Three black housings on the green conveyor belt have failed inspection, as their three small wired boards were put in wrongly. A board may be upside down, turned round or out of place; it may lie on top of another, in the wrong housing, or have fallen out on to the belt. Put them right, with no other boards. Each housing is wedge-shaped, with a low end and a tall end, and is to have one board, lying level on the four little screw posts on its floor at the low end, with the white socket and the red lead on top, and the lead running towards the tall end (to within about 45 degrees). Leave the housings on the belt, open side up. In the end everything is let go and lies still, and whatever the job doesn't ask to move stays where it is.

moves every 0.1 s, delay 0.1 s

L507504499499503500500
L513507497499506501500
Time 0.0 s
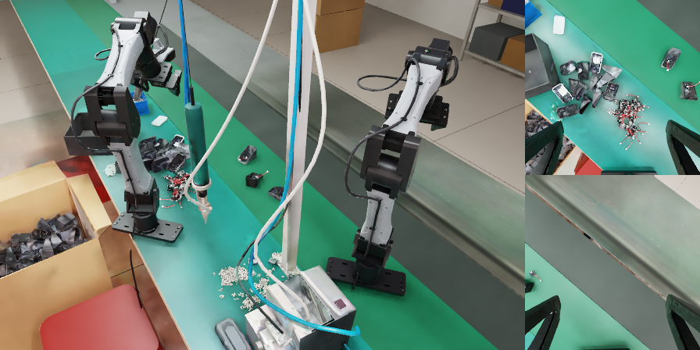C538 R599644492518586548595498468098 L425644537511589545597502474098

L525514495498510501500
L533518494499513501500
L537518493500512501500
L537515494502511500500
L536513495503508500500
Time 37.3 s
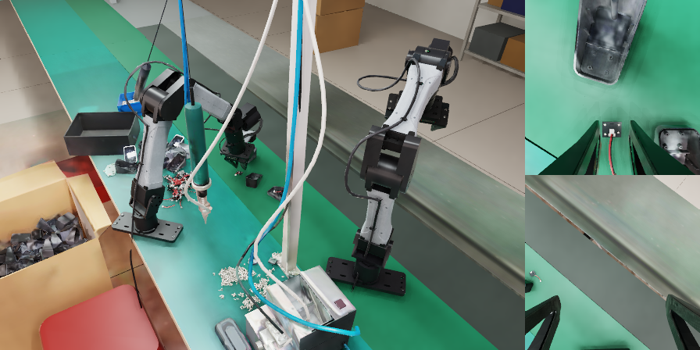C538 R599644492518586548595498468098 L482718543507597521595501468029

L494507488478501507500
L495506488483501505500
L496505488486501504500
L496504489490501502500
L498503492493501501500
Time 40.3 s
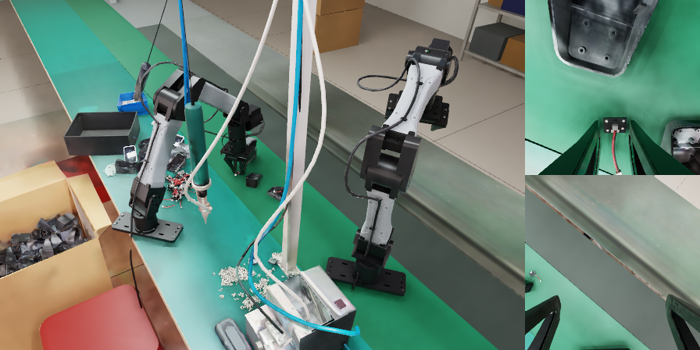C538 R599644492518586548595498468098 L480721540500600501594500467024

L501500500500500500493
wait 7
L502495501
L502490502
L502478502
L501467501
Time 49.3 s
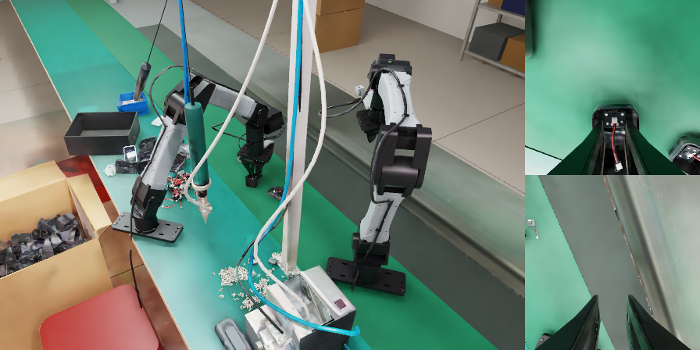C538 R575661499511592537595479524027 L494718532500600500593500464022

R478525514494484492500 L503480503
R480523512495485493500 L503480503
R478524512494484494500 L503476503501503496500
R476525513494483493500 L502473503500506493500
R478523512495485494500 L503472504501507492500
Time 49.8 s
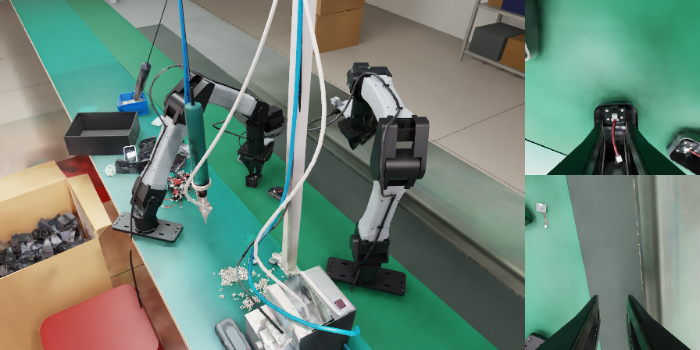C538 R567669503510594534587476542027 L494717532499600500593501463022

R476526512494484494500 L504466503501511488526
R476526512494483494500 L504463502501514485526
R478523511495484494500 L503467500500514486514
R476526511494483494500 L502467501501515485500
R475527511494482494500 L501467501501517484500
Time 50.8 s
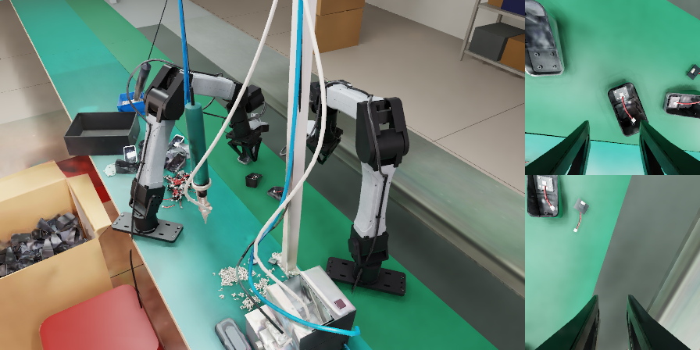C538 R546688511507597523558477578027 L489703537521598497577481439048

R470520513496480497500 L503469503504518481500
R474517513496482498500 L504472502504516483500
R472522512495481498500 L503470503505517481500
R471524511494479498500 L504469502507519479500
R476518508495482499500 L506472500506516482500
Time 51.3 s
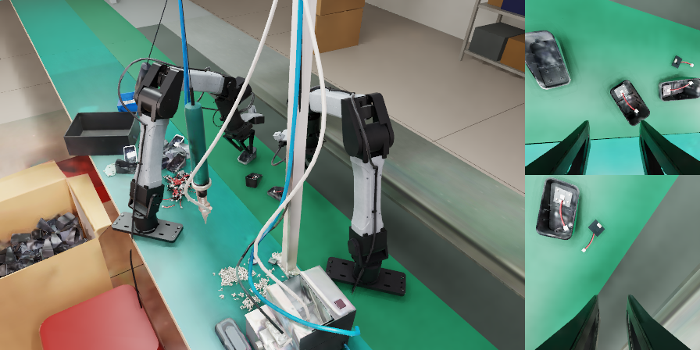C538 R536697516506598519539480590027 L486698539534594494562473427048

R477522506494480499500 L506470502508517481500
R479524505493478500500 L507469502509518479500
R483519504494482500500 L507472501507515481500
R485522501493480500500 L506472501508515480500
R488521499493479500500 L508472500509516480500
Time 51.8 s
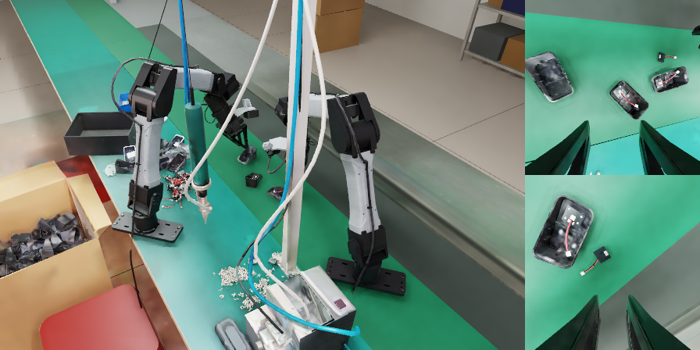C538 R528706519504599515515485598027 L484694542548587492544468416048

R489518500494481500500 L508473499509514481500
R490518499494481500500 L508473500510514481500
R492517498494481501500 L508473500510514481500
R493515497494481501500 L508473500510513481500
R494512497494485501500 L508475499509511483500
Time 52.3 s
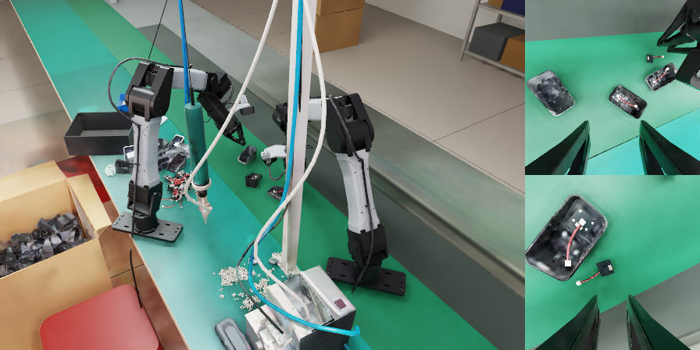C538 R526712520501599511494489599027 L483691543559580490527469409048

R496511497494486501500 L509475498509510483500
R497511497494485501500 L509474498509510483500
R497513495494485501500 L508474499510510483500
R497513495494485501500 L507474500509510483500
R499512495494487501500 L507474499509509484500
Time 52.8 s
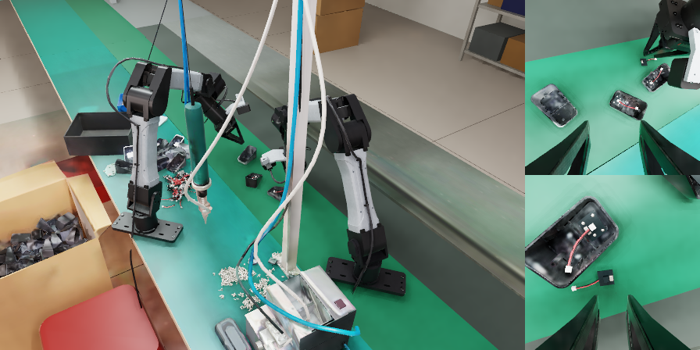C538 R524715520499600508479492597027 L483690544566574490516472405048

R500509495494490500500 L508475498507507486500
R500507495495494500500 L508478497506506489500
R500505495495497500500 L508479497505504491500
R501505494495498500500 L507479497504503491500
R501505494495499500500 L507479497503503492500
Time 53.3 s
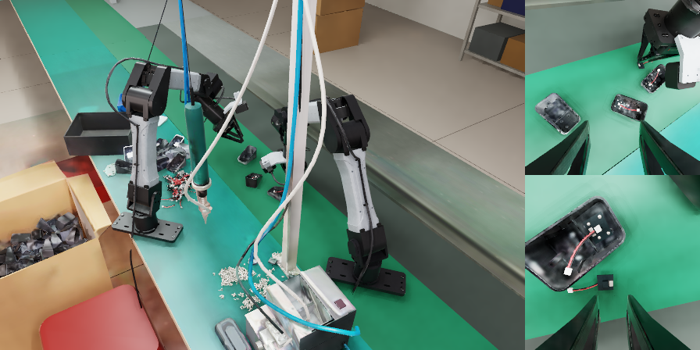C538 R524716520498600507470493595027 L483689544570571489510476404048

R501504494495499500500 L507479497503502492500
R502503494496500500500 L506482498503502493500
R501501496 L504487499502501495500
R501500497 L503494500
hold
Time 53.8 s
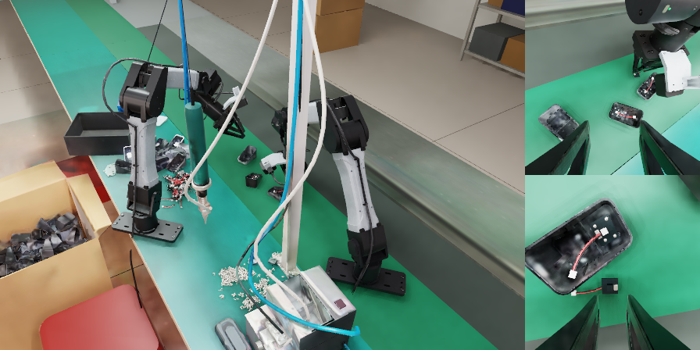C538 R524717518498600503470497595027 L485684543575566490506478403048

hold
hold
L500502501
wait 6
R501504500
R501508500
R501511500
R501513500
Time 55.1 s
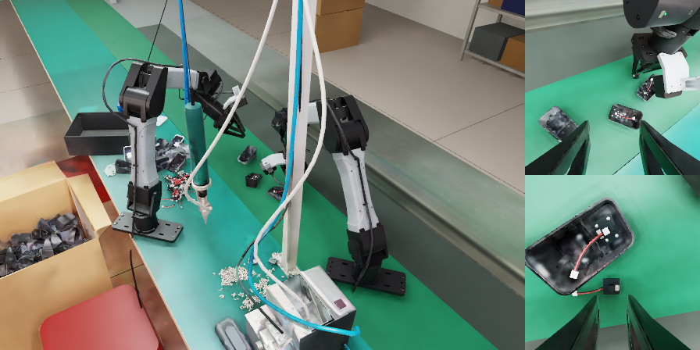C538 R524718518498600503470497595027 L485684543575565490506478403048

R501514500
R501515501
R501515500
R500513500
R500511500
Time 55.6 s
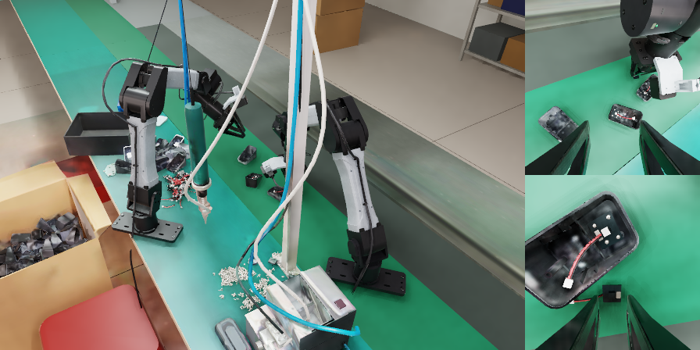C538 R524721518498600503470497595027 L485684543575565490506478403048

R500510500
R500509500
R501508499
R501507499
R501506498
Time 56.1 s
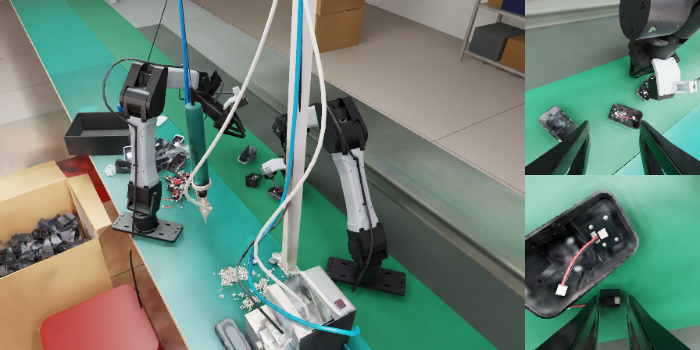C538 R524722519497600503470496595027 L485684543575565490506478403048

R501506498
R501506498
R501505499
R500503500
hold
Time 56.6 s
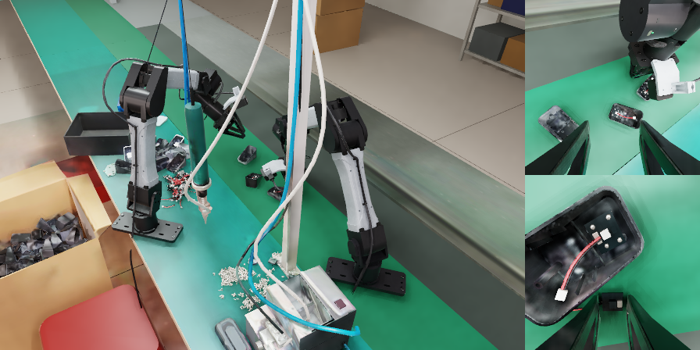C538 R525724518498600503470497595027 L485684543575566490506478403048

hold
hold
R500500500500500500483
R500500500500500500483
R500500500500500500491
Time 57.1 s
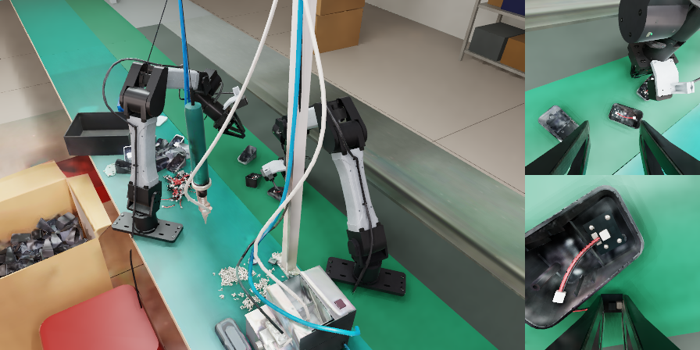C538 R525724518498600503470497595017 L485684543575566490506478403048

R500500500500500499494
R500500499500500499494
R500500500500500500494
R500500500500500500504
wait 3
R500499500 L501499500501501499500
R500498500 L502499499502502498500
R500497501 L503499498503503496500
R500495501 L503498498504505494500
R499493502 L504498496505506492500
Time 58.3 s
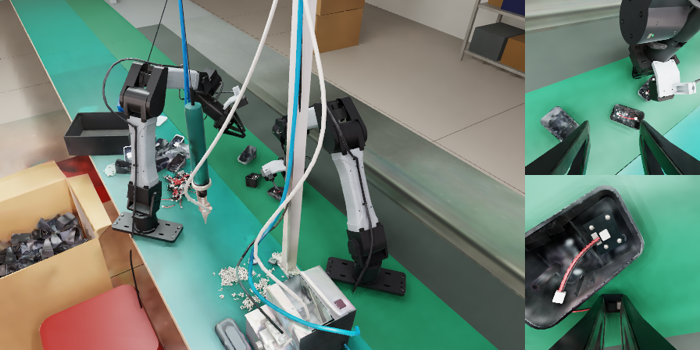C538 R525724518498600503470497595017 L485684544575565491506480402048

R499491503 L505499493504507491500
R499488503 L505500491504507490500
R498486504 L505499490504506490500
R499484502 L506497490505506490500
R499482502 L507494491506506489500
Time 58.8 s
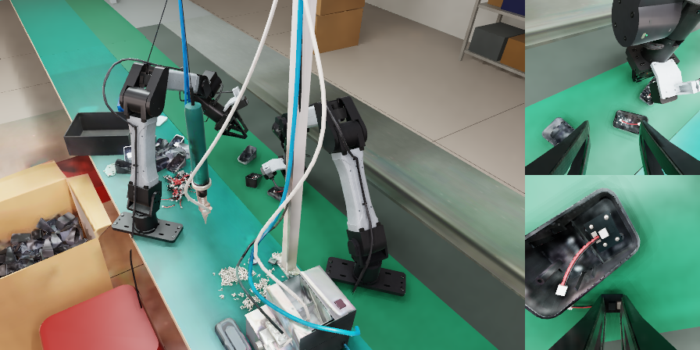C538 R524722519498600502470497595017 L487685544580560490499485401048

R499479502 L509491490507507489500
R499476502 L509489489507507488500
R499474502502503504500 L510488488507507488500
R499471502503506507500 L511487487508507488500
R497467503503512513500 L512485486508507488500
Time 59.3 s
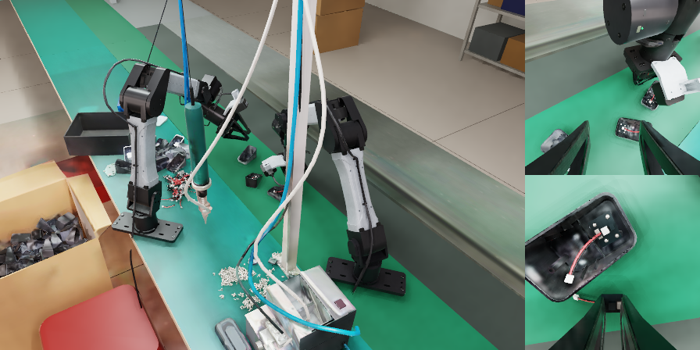C538 R525720518498600501470499595017 L490685543584554490494490401048

R496461504504516518500 L512484486509507488500
R494460503503519521500 L512484486508506488500
R492461504503520522500 L512484486508506488500
R489462506502520523500 L513484486508506489500
R488462506501519524490 L513484487507505489500
